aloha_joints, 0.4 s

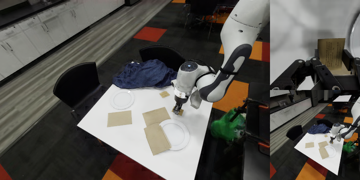R joints -18 46 13 -123 -37 167 30, 519 22 52, 0 3 -100, 6 100 3, 46. Camera 457 509 791, 40 -53 -75, -87 -48 -12
[-0.306, 0.795, 0.234, -2.155, -0.647, 2.911, 0.526, 0.53]

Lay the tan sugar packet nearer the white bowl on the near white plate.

[-0.253, 0.769, 0.273, -2.185, -0.770, 2.875, 0.336, 0.08]
